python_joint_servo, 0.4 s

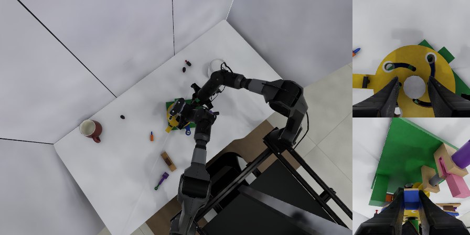R joints 18 118 -78 37 50 87, 379 -92 90, 3 50 -86, -100 7 0, 18. L joints -51 126 -100 34 61 -84, 384 0 115, 47 16 -87, 32 -95 0, 40. Camera 240 140 1022, 15 -12 -98, -63 -78 0
right.servo_j([0.309, 2.064, -1.370, 0.651, 0.872, 1.510])
right.gripper.move(0.018)
left.servo_j([-0.896, 2.198, -1.739, 0.594, 1.062, -1.472])
left.gripper.move(0.040)

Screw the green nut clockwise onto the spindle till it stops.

right.gripper.move(0.008)
left.servo_j([-0.896, 2.198, -1.732, 0.600, 1.051, -1.472])
left.gripper.move(0.038)
